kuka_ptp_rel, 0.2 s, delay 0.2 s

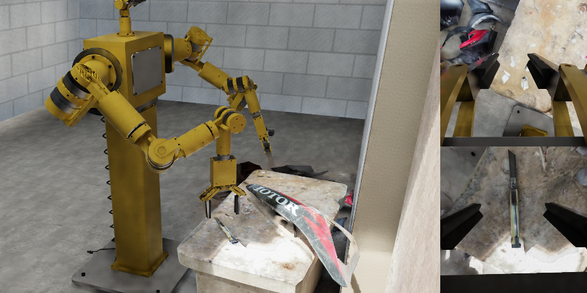R joints -43 74 55 -79 37 112 -81, 413 -203 48, -1 1 -100, 79 62 -1, 91. L joints 37 62 -21 -107 -41 106 -102, 449 336 65, 29 11 -95, 35 -94 0, 45. Camera 941 -1677 886, -32 88 -34, 94 34 0

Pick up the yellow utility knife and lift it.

R: PTP_REL {A1 0.09, A2 -0.01, A3 -0.04, A4 -0.13, A5 0.08, A6 0.13, A7 0.09}
L: GRIP(46.2)
